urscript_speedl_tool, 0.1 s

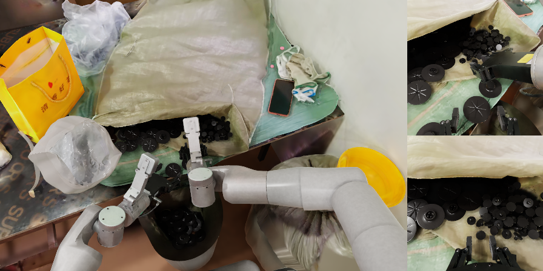R -39 842 443, -14 60 79, 99 1 17, 27. L -110 831 344, 43 50 75, 87 -1 -49, 62. Camera 876, 0 87 50, 100 0 0

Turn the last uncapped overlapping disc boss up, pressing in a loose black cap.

speedl(in_tool([-0.014, -0.009, 0.020, 0.00, 0.00, 0.00]), a=5) # right
rq_move(153) # right
speedl(in_tool([0.002, -0.008, 0.036, 0.04, 0.01, 0.08]), a=5) # left
rq_move(28) # left
